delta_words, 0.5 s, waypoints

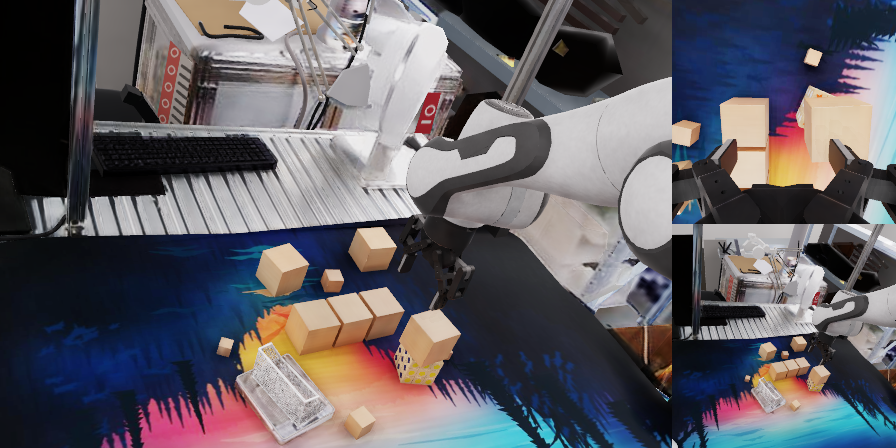R 342 671 835, 0 100 -1, 51 -1 -86, 80. Camera 822, 17 57 80, 96 -29 0

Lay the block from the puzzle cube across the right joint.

R right 28 up 3 near 39 ccw 2 open 1
